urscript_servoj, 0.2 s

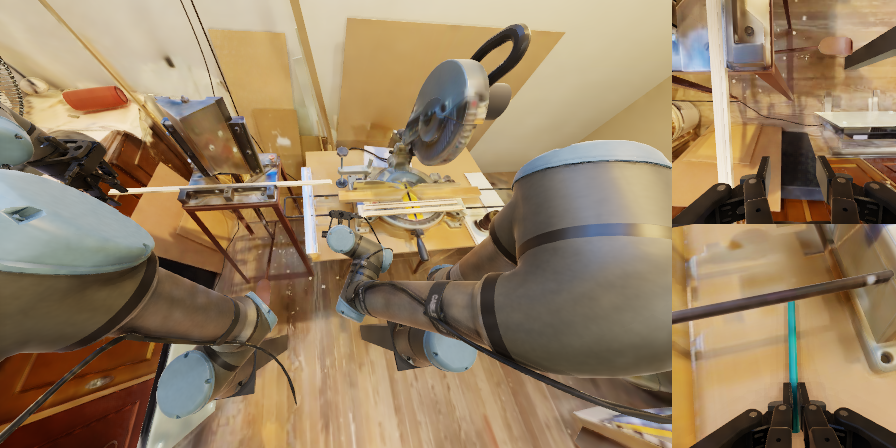R joints -30 -101 -142 -17 65 70, 412 -84 16, 46 -10 -88, -21 -98 1, 8. L joints -45 -100 -91 -80 88 135, 489 596 249, -1 -6 -100, -100 0 1, 46. Camera 79 6 753, 46 -10 -88, -11 -99 6
servoj([-0.5238, -1.7694, -2.4781, -0.3049, 1.1326, 1.2254]) # right
rq_move(233) # right
servoj([-0.7832, -1.7395, -1.5905, -1.3977, 1.5388, 2.3580]) # left
rq_move(120) # left

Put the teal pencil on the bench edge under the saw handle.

servoj([-0.5237, -1.6764, -2.5028, -0.3656, 1.1588, 1.1866]) # right
rq_move(255) # right
